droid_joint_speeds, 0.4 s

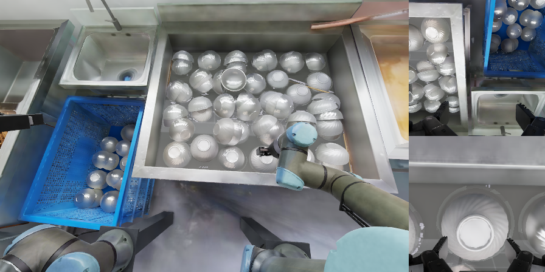R joints 76 -72 136 -155 -91 -14, 422 -300 -50, 0 0 -100, 0 100 0, 78. L joints 73 -127 113 -105 -82 -15, 376 389 413, 48 0 -87, 0 100 0, 87. Camera 250 -44 726, 31 7 -95, 6 -100 -5

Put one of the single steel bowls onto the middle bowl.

[0.00, 0.22, 0.04, -0.26, 0.00, 0.00, 0.17, 0.00, 0.00, 0.00, 0.00, 0.00, 0.00, 0.00]
